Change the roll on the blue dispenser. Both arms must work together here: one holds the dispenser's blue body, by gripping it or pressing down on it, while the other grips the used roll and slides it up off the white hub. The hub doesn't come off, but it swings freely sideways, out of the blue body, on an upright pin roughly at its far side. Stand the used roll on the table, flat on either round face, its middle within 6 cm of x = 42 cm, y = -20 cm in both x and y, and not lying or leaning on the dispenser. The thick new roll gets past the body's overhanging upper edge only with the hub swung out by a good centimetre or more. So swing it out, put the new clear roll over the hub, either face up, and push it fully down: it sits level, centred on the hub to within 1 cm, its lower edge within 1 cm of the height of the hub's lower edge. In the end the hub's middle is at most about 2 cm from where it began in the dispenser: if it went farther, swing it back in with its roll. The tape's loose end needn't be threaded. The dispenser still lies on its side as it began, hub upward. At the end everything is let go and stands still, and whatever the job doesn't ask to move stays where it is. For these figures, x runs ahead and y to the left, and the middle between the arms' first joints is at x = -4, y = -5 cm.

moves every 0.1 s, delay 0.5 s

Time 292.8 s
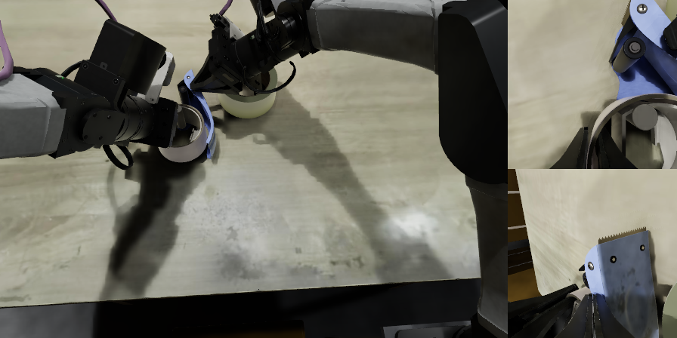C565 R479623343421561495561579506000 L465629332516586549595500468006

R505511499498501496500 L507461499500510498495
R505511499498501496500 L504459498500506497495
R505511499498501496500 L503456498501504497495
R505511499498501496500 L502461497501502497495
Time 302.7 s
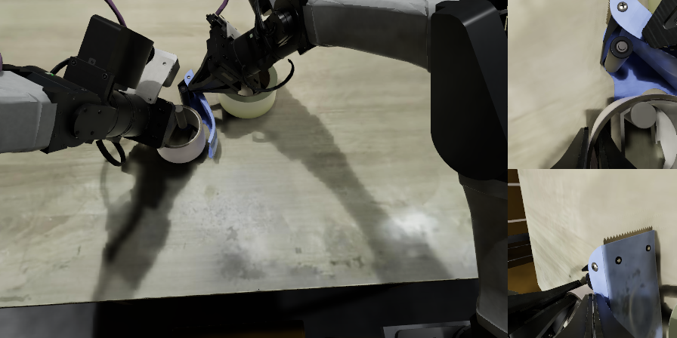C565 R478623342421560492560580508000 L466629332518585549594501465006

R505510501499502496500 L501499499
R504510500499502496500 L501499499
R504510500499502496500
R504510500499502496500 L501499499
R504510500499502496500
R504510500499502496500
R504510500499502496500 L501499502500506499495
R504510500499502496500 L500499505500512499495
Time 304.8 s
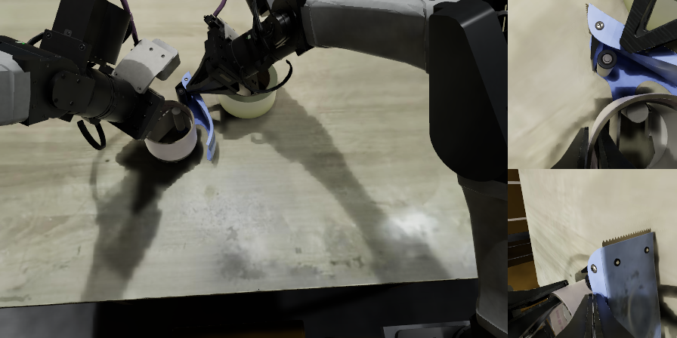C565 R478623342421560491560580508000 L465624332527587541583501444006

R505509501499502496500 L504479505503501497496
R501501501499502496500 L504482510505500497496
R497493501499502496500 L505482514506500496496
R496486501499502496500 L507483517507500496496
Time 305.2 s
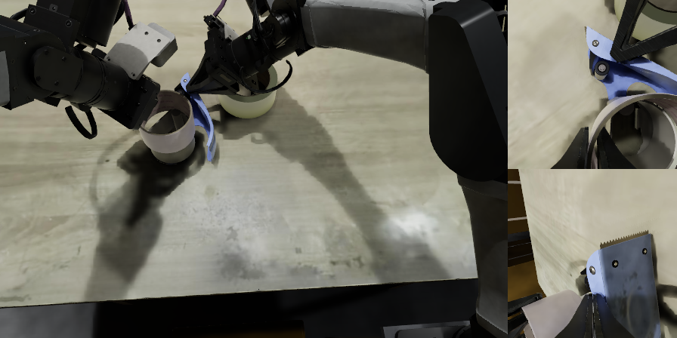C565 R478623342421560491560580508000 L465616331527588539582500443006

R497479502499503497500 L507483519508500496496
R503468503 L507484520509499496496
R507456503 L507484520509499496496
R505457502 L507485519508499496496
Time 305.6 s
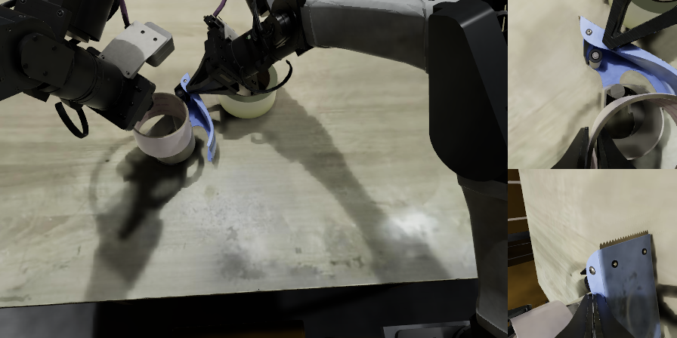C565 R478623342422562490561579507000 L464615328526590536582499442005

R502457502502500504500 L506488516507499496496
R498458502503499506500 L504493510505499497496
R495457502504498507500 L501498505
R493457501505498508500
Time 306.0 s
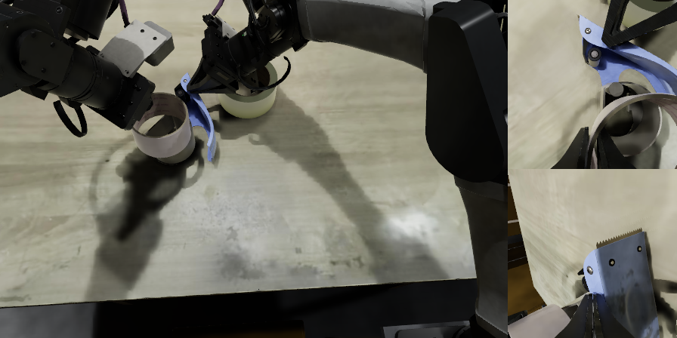C565 R479623342426566491566575505000 L464614329527589537582499442005

R492457502505498509500 L499502499
R492459503506498509500 L499503498
R491460504506498510500 L499504497
R491466504506498509500 L499503497
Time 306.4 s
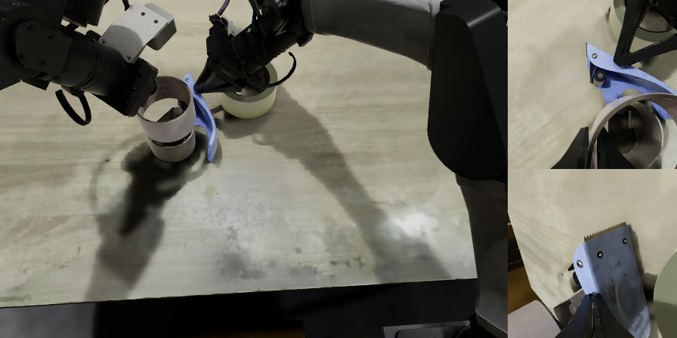C565 R481623342428569490569572501000 L466610333530586543581501442005

R492477503504498507500 L499503497
R495490502502499504500 L499503497
R497500501 L499503497
R499504500 L500502498
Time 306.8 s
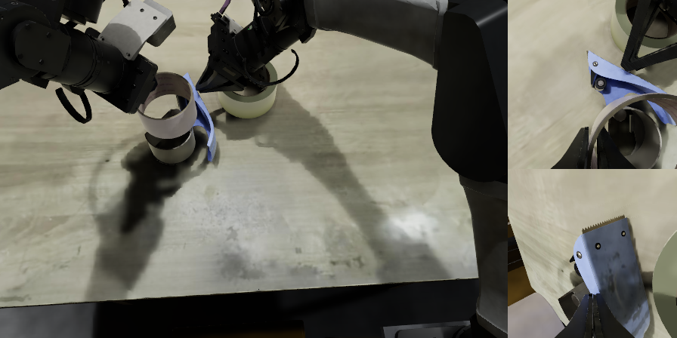C565 R481619341428569491569573502000 L466610334530585543582500443005

R499504500
R500505500
R500505500
R500505499
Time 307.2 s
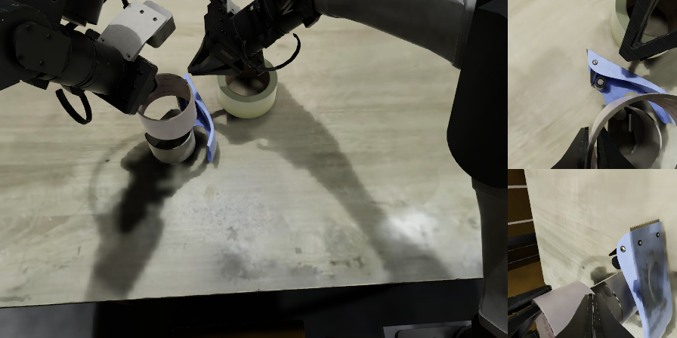C565 R480612342424564492564577506000 L466610333530585543582500443005

R501505499
R501505499
R501505500
R501505499
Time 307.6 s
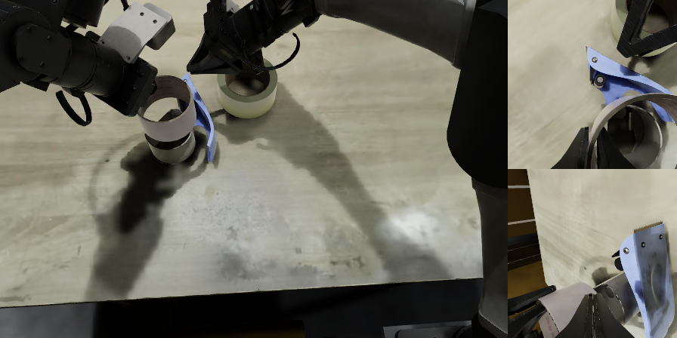C565 R481612342424564492564577505000 L466611333530586542582500443005

R516498498
R532491496500500498500
R555483489502501495500 L514499505500501500496
R571470484506502492500 L527498510501501499496
R577463475511502487500 L549498520503502499496
R579466470515502482500 L565502527503502499496
R581477465516503477500 L572508531503501499496
R583486463515504473500 L572509533503499499496
R584490464515505471500 L567509533504498499496
R586491466514505471500 L563510532504498499496
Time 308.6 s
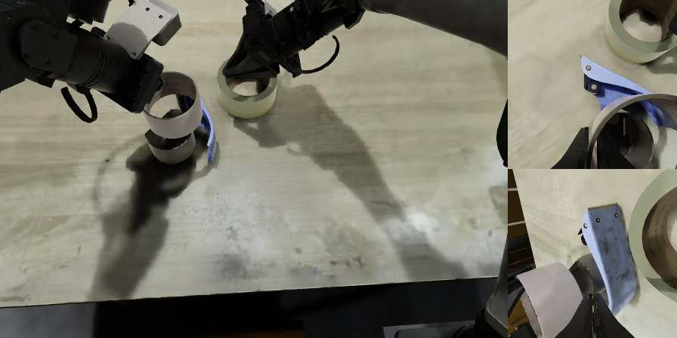C565 R499607339427569497568573504000 L473608335532584544581500441005

R582493469513505472500 L560514530503498499496
R575494470511505474500 L561518529502498500496
R557498475507503478500 L552527525
R544501480505502482500 L543534519499498503496
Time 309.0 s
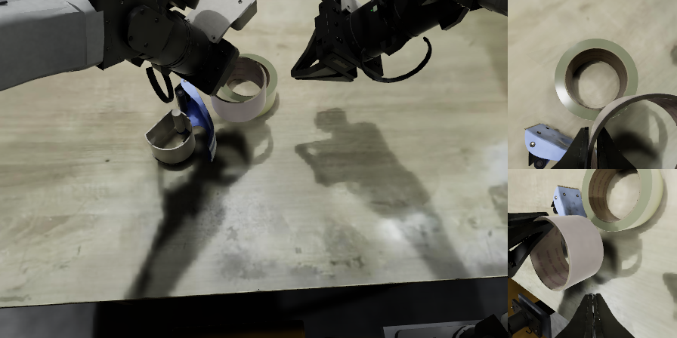C565 R522598328443581513582556510000 L499608343538581545578499437005

R527504487502500487500 L524543511496498506496
R517506491499499491500 L512548508495498507496
R510505494499499494500 L502555504494498508496
R508504495499500496500 L497559503494498508496
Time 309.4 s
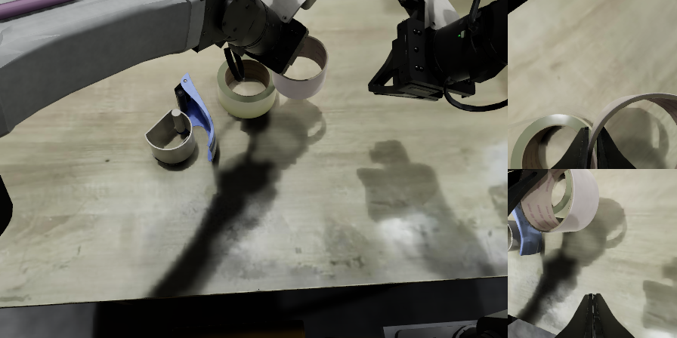C565 R544593320463588529593536510000 L521607353543576549577498436005

R507503495499500496500 L496557502494498508496
R507503495499500497500 L496553503495498507496
R505503495 L497541504497498505496
R504502496 L497532503499498504496
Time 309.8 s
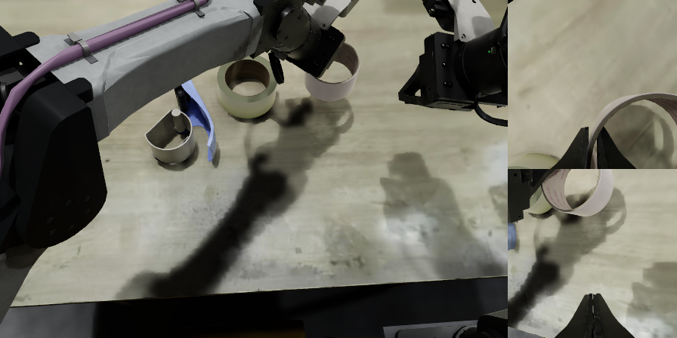C565 R549593318470590531595528511000 L529616354541578546576498435005

R502500498 L498520504500498503515
L497516504500499503515
L497508503500499503514
L497500503499499503500
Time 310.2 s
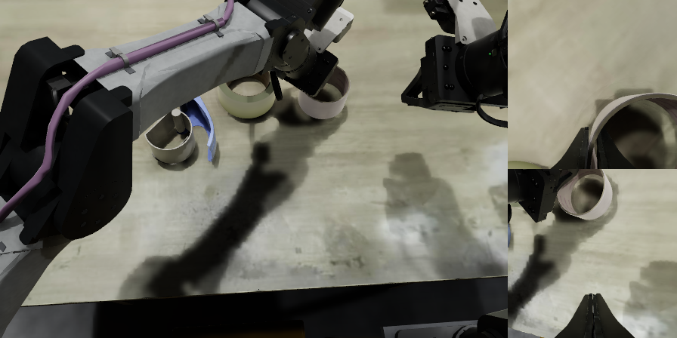C565 R551594318472591530596526511000 L529629354537583542576498435005

L497484503502499501500
L498470503504499499500
L495466501504499499500
L496454502506499498500
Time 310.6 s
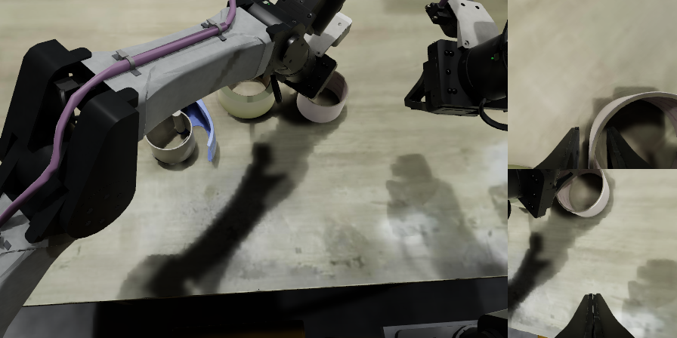C565 R551594317472591530596525511000 L529629354537583542577498436020

L480457503504498500500
L464468504500498503500
L440488506496494506507
L424503508494490507507
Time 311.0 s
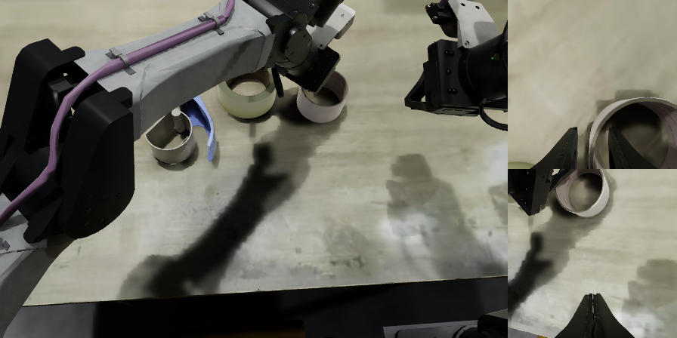C565 R551594317472591530596525511000 L529622354538581544577498436021

L421514507494488507510
L430513506496488505506
L453506507499492502506
L469500507501494501500
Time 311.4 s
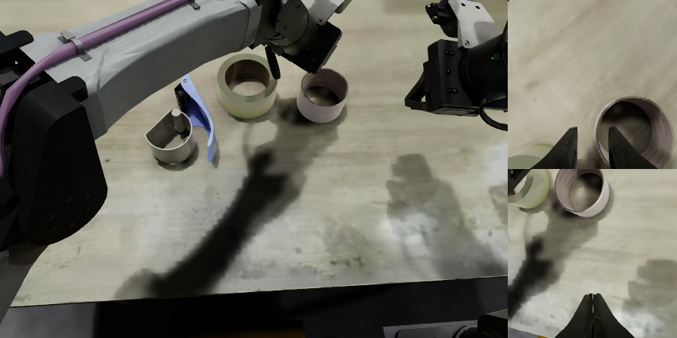C565 R551594317472591530596525511000 L519611355536581546579499439026

L485496507503497500500
L493495505503498500500
L497496504
L498496504
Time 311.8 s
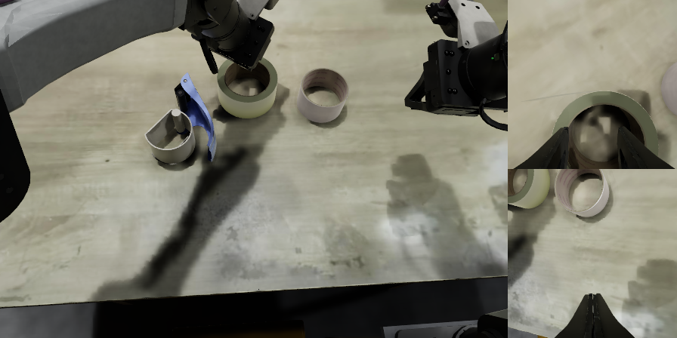C565 R551594317472591530596525511000 L497617356526587542586499449035

L498496504
L497497503
L497497503
L497497503
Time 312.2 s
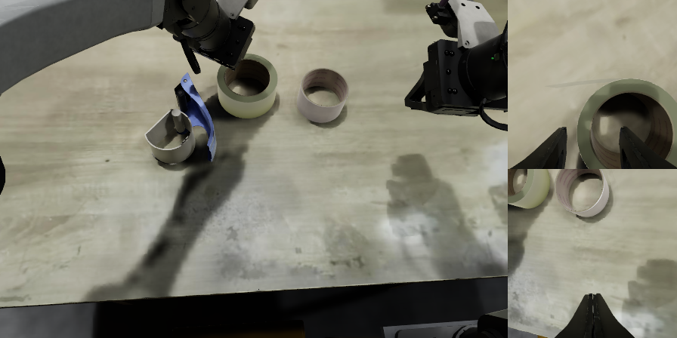C565 R551594317472591530596525511000 L495617357525587543587499451036

L498498502
L498499502
L498500501
hold
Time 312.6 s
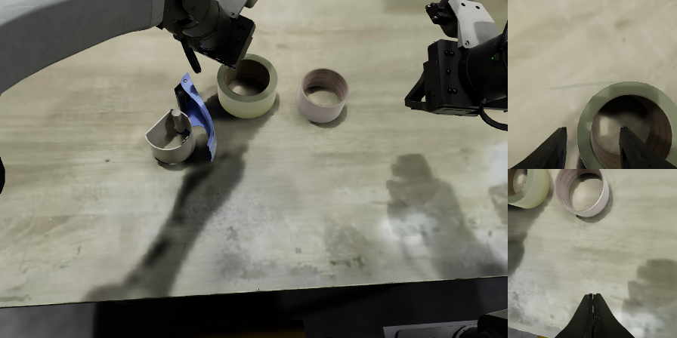C565 R551594317472591530596525511000 L495616357526586544587499451036

hold
hold
hold
hold
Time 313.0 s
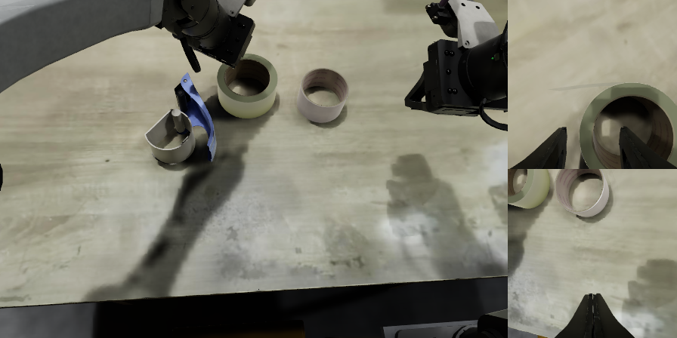C565 R551594317472591530596525511000 L494616357525586545587500451036

L498513500
L496527500
L496536500
L499538502
L503529505
L505527505
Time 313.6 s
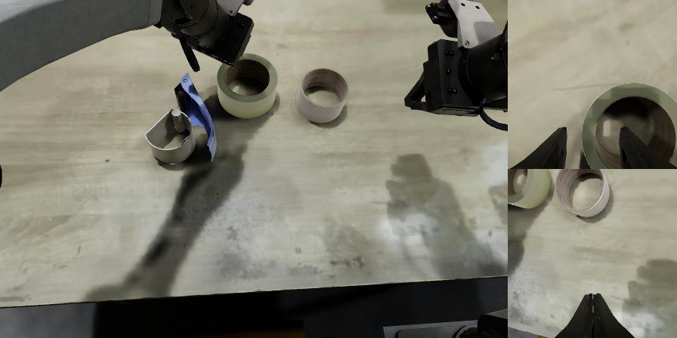C565 R551594317472591530596526511000 L494617357525586545587500452036

L503525503
L502525500498502501500
L501526498496502502500
L500526497496501502500
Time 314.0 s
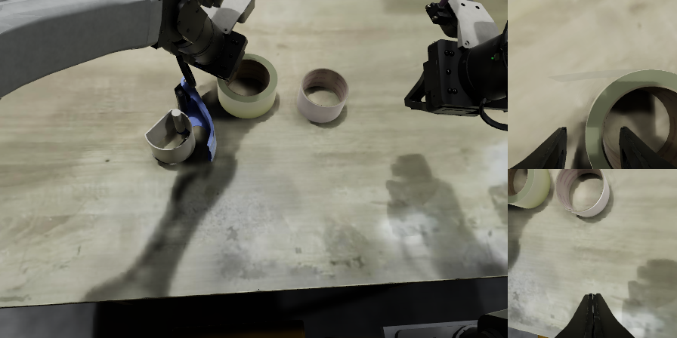C565 R551594317472591530596526511000 L492623357525585546588500452036

L500526497496501502500
L500526497495501503500
L499524496495501503500
L500516497497501502500
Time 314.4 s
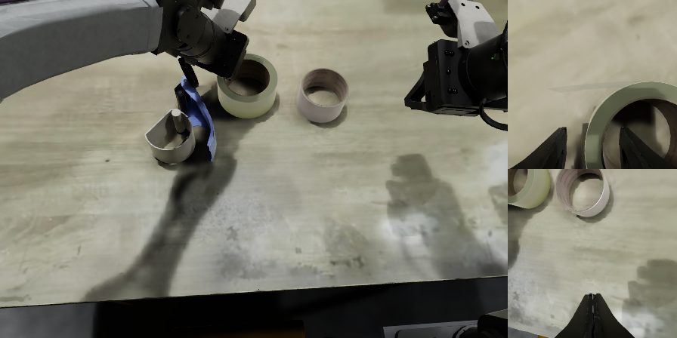C565 R551594317472591530596526511000 L493623358526583548588500452036

L501503498
L501496500
L501496500
L501496500
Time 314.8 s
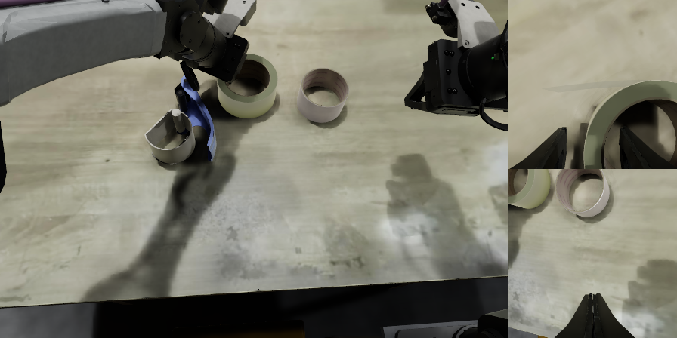C565 R551594317472591530596526511000 L493629358525585546588500452036

L501496500
L501496500
L501496500
L501496500
L501496500
L501496500
L501497500500501500464
L501498500500500500464
L499499500500500500484
L500499501500500499484
L501486502501500499484
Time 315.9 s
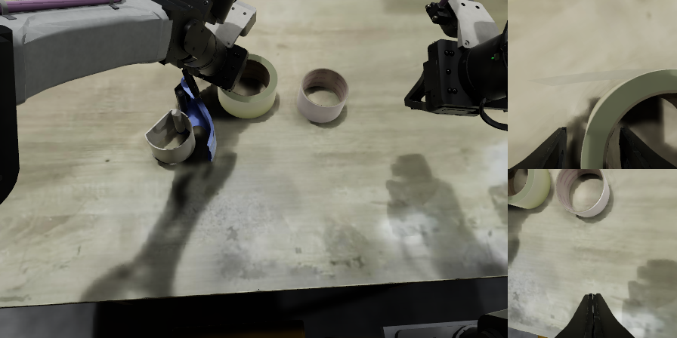C565 R551594317472591530596526511000 L493631358524586545588501452036

L500474502
R487502505498499503500 L500456502
R475505510495498506500 L502438505503499498490
R453510520491496512500 L500425503505499496490
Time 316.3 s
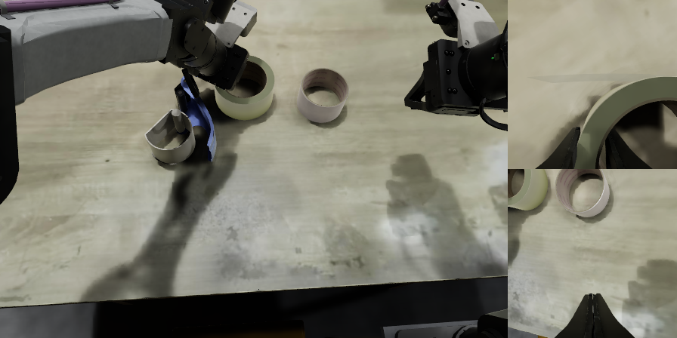C565 R551594317472591530596526511000 L493630357524586544587501451017

R435516527487494517500 L496419499507499495490
R421519531485493522500 L477436481509499494490
R414518533484493524500 L461456467511499493490
R410516533483493526500 L447476456512499492490
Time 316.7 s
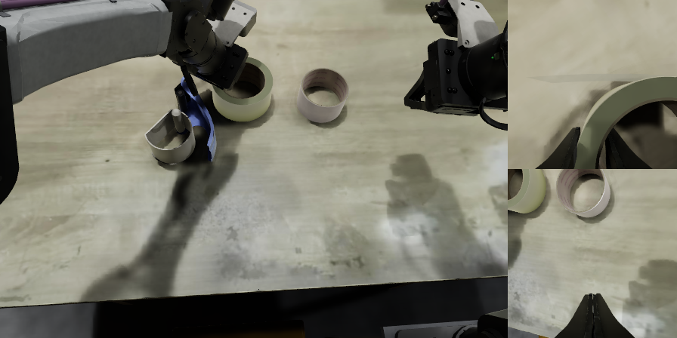C565 R548594319469591528595529512000 L492624356522588541587501450017

R408515533482492527500 L448482459516499491490
R409519527483493525500 L454480467520500488490
R410524521483493523500 L459476470522501487490
R419528509486494518500 L471477481521502487490
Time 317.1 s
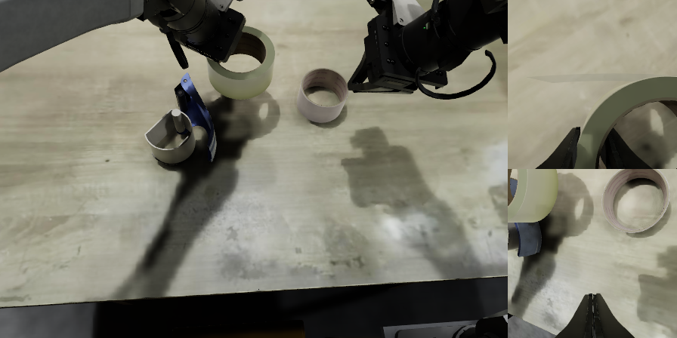C565 R525600330451586512587548513000 L483610346524586545587501451017

R427531502489496514500 L481482491519502489490
R447528496492498509500 L496489503516503491490
R461523497494500506500 L503495507512502492490
R478514500497500504500 L507492511510502493490
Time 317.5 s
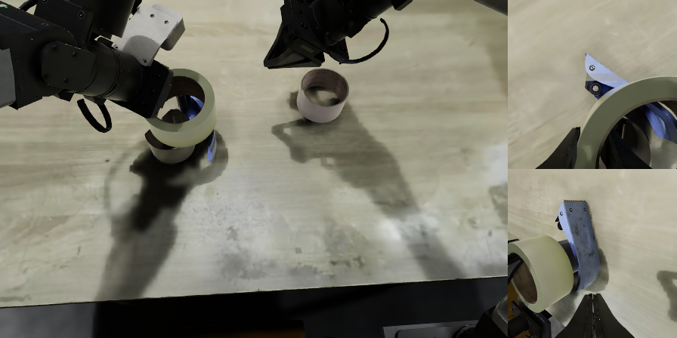C565 R501606341433575498574566511000 L465611329526583550588501453017

R488509502498500502500 L507487512509501494490
R493508500 L506485512508501495490
R495509499 L505487511507501495490
R496512497497499500500 L505488510506500495490
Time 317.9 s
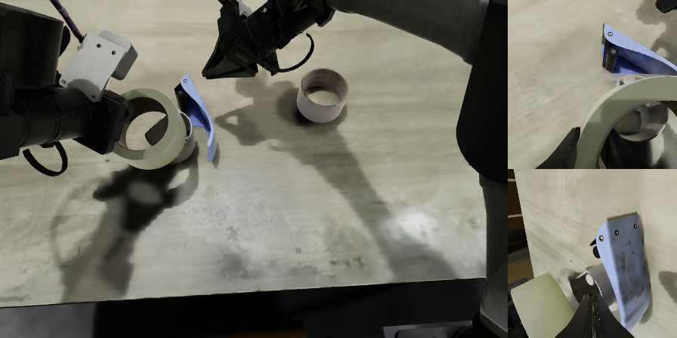C565 R482614341426566490566575508000 L458612324530576558588501452017

R496512496497499500500 L505488510506500495490
R497511496497499499500 L504490508506500496490
R498507497 L503492506504500497490
R498502498 L501495503502500498490
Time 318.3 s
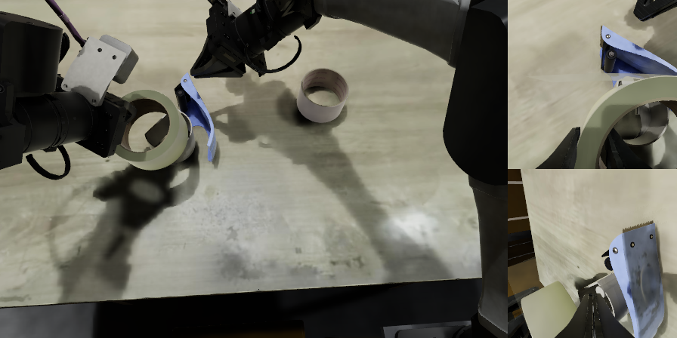C565 R480614342425565491565576508000 L459612325532574559587501451017

L500497501
hold
R501500498
R501501498
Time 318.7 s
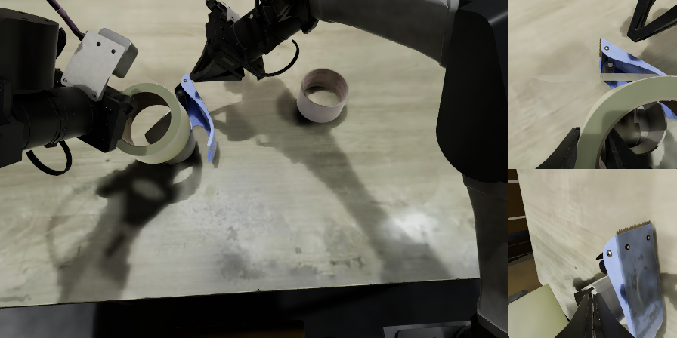C565 R480617342425565489565576507000 L460609327534570562587501451017

hold
hold
hold
hold
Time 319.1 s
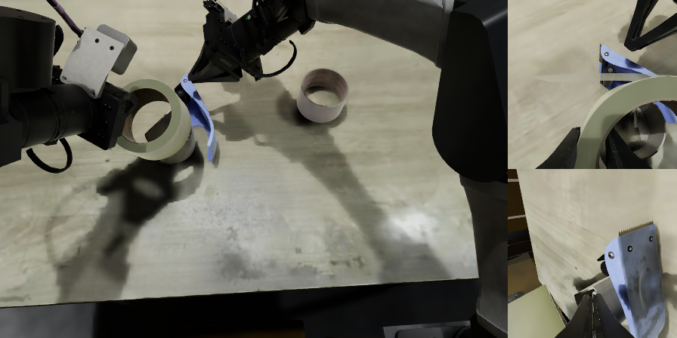C565 R479616342425565489565576507000 L460609327535570562587500451017

hold
R500508499500501500500 L504511502497500502490
R498516498 L508521504494500504490
R499524498 L507527504494500504490
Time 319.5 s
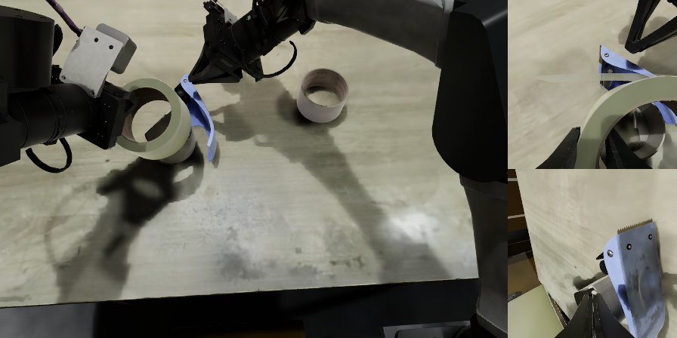C565 R479617341425565489565576506000 L460609327535570562587500451017

R499528499 L505530504496499504490
R502527500 L500522503499499503490
R506526500 L498519504
R505518501 L496517503
R506516501 L497515503
R508517500500503496500 L499512505
R508516500499503496500 L500511507
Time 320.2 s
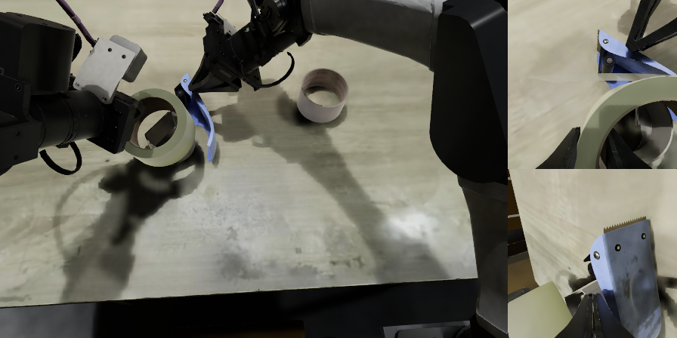C565 R479623340425565488565576506000 L461615327533573559587500451017

R509517500499503495500 L501511509498500503490
R509516499499503495500 L503508510498500503490
R510516499498503494500 L503505513496500505490
R509515499498503494500 L503505512494500506490
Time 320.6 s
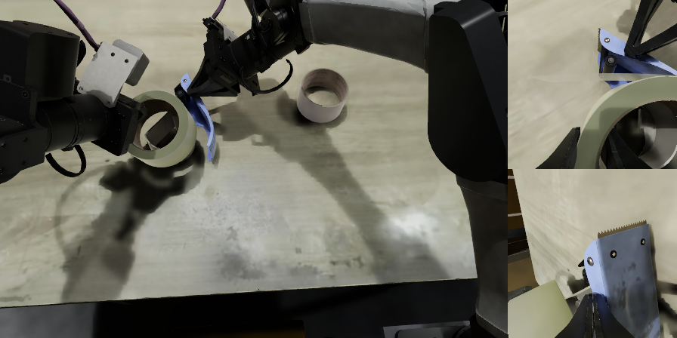C565 R478623340422562488561579508000 L461617328534573560587500451017

R508515500498502494500 L502508509489500508490
R508515499498502494500 L502509507487500509490
R508514499498502494500 L503510506486500510490
R507514499498502494500 L503510505486500511490
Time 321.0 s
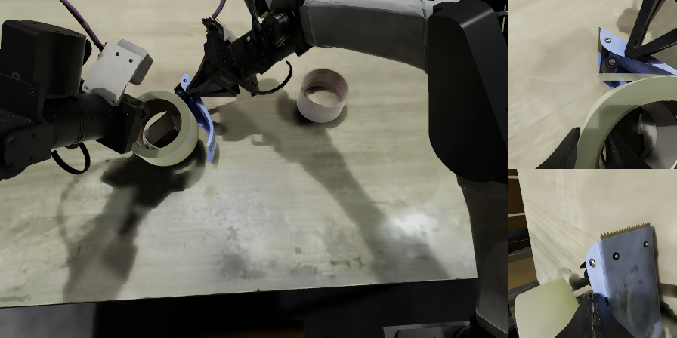C565 R478623340421560489560580509000 L462618331533574558587499451017

R507514498498502494500 L502511502489500509490
R507514498498502494500 L500512500493500507490
R507514498498502494500 L499510499496500505490
R507514499498502494500 L499509499497500504490
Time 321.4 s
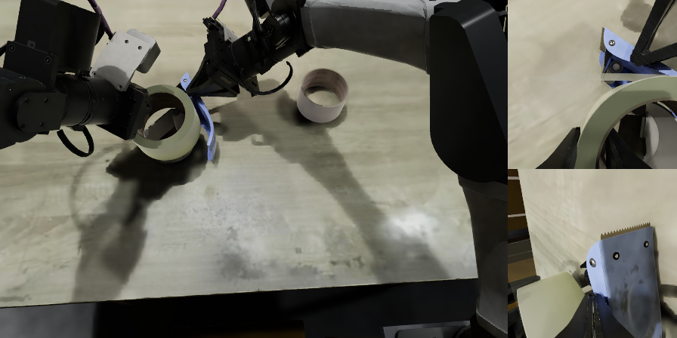C565 R478623340421560489560580509000 L462619332528583548588499452017

R508514499498502494500 L500509499497501504490
R508514498498502494500 L500509499497501504490
R507514498498502494500 L500509499497501504490
R507514498498502494500 L500510499497501504490
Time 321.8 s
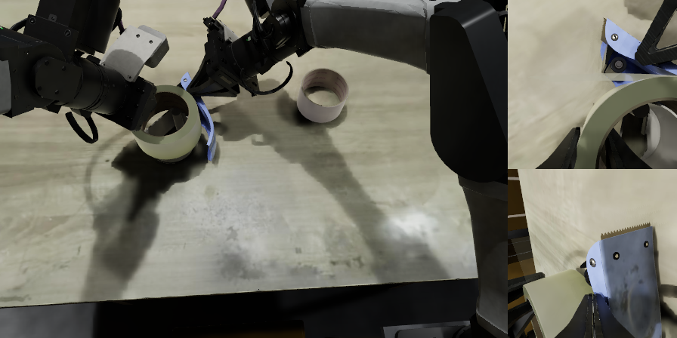C565 R478623340421560489560580509000 L463620333524587543588499452017

R507514498498502494500 L499509499498501503490
R508514499498502494500 L499505499
R508514499498502494500 L499502499
R507514498498502494500
R507514498498501494500
R507514498498502494500
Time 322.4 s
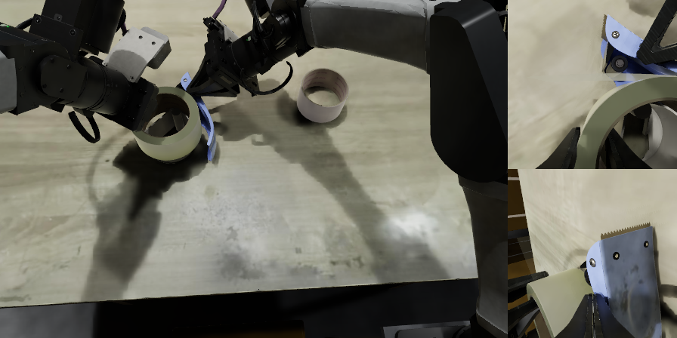C565 R478623340421560489560580509000 L463622333523588541588500452017

R507514498498502494500
R507514498498502494500 L504507499
R508514499498502494500 L508513498
R508514499498502494500 L510518498
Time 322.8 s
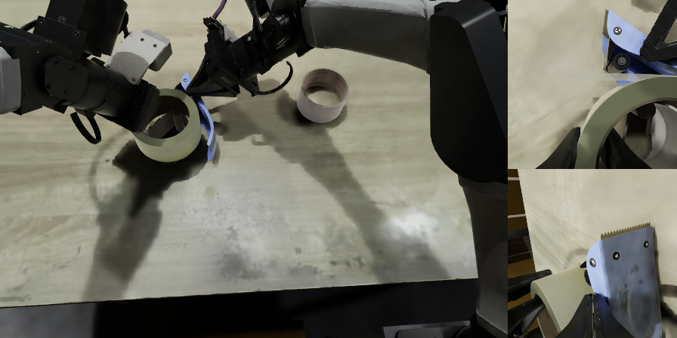C565 R478623340421560489560580509000 L463622333522588541587501451017

R508514498498502494500 L510521499
R507514498498501494500 L506520500
R507514498498501494500 L502519500
R507514498498501494500 L500515501
R507514498498501494500 L500511501
R507514498498501494500 L500508500
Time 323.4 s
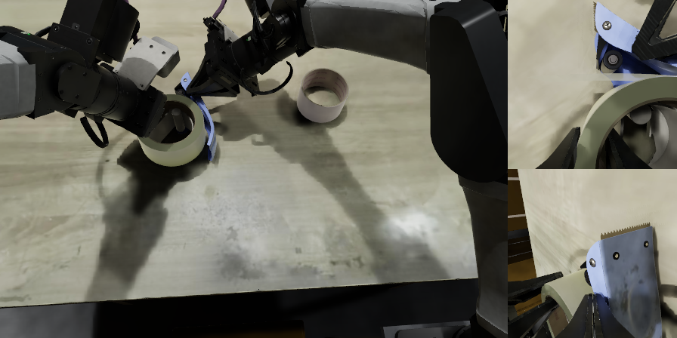C565 R478623340421560489560580509000 L465626332522589540586502449017

R507514498498501494500 L499506500
R507514498498501495500 L499505499500498499514
R507514498498501495500 L499504499
R507514498498501494500 L500501500
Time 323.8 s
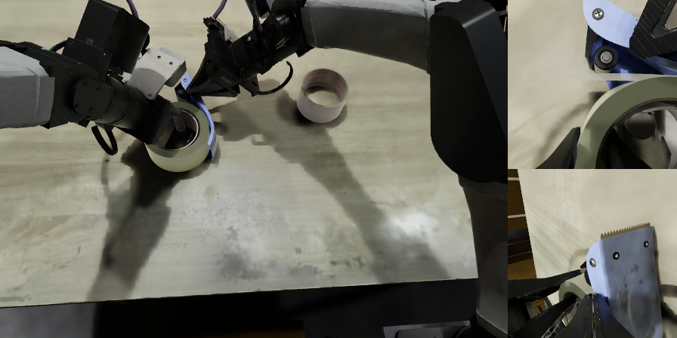C565 R478623340421560490560580509000 L466630332522589540586502449017

R506514498498501495500 L503498497499500498492
R502505498498501495500 L504486499
R497497498498501495500 L504475501
R497490499498501495500 L501462501499499499510
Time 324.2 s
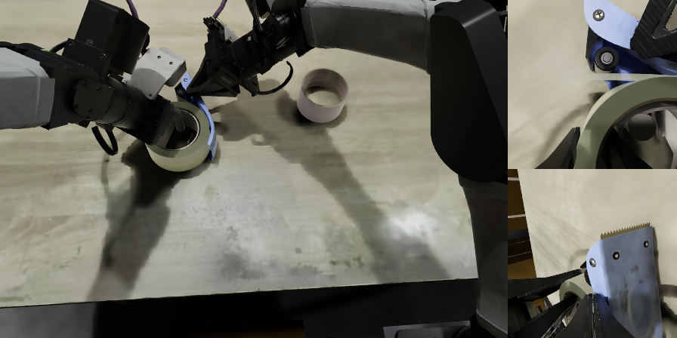C565 R478623341421561490560580509000 L465630333520589542587503451029

R496484499498501496500 L499453499500498499510
R501472500 L494452498502498498533
R504460501 L488457495501498497528
R519449504505501498540 L485469492500498498536
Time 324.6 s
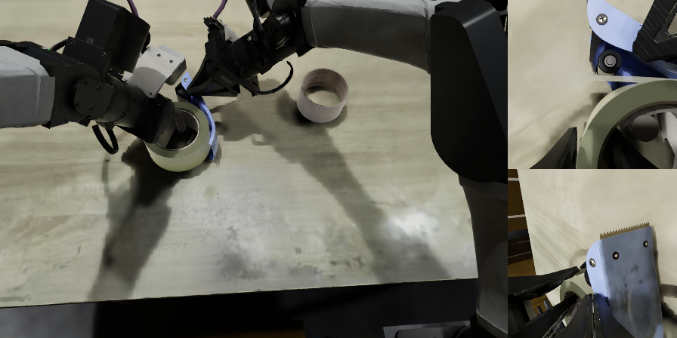C565 R478623341423563490562578508000 L467627333521589540586502450023

R531437507511501494540 L484476493499499498523
R535435509514502493540 L486481494499499498521
R531440510513501494540 L489482495500500498510
R512447509512499501540 L493487495500500498505
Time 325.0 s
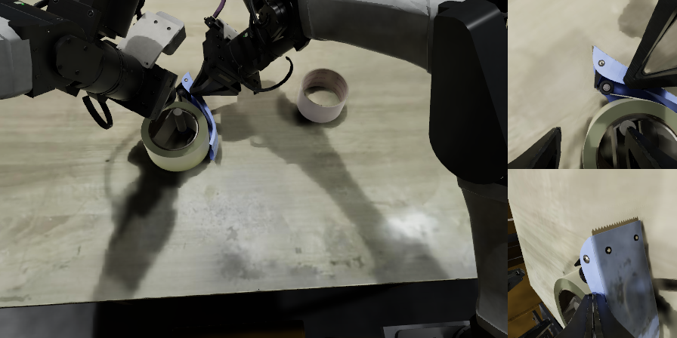C565 R480622340428569489569572504007 L467612336523586545587502450063

R498453507511497506524 L496491495
R489457506510496509508 L497493496
R486456507510495511500 L497493496
R484455507510495512500 L497493497
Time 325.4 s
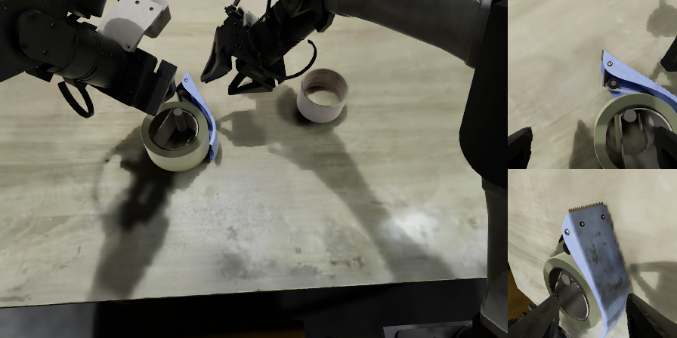C565 R493616340440580495580560502065 L464608335523586545588502452089

R483454507510495513500 L497493497
R483457506509496513500 L497493498
R486466504506497511500 L498496498
R489482502503497508500 L499499499
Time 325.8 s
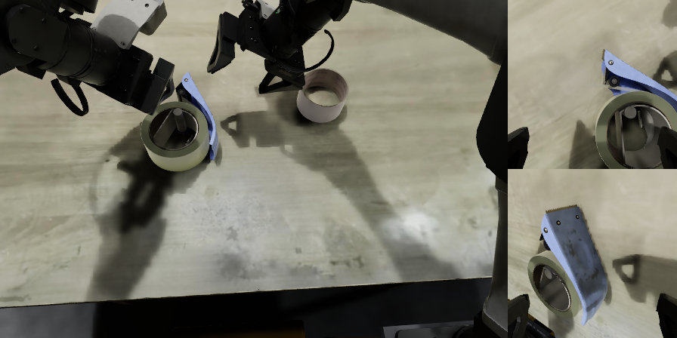C565 R497616341445584496584555501088 L464607335524586545587501451089

R493497500500498504500
R497505498 L499502499
R499507498
R500507499
